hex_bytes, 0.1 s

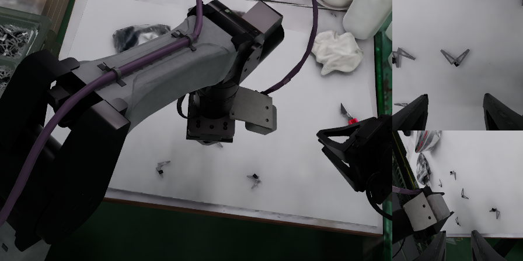R 207 567 239, -54 65 54, 45 76 -46, 21. L 46 657 305, -3 100 3, -5 2 -100, 49. Camera 720, 4 91 41, 100 -4 0

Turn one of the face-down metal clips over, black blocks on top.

8027FA7FD80A802804C7B86B7F28388078057FD747
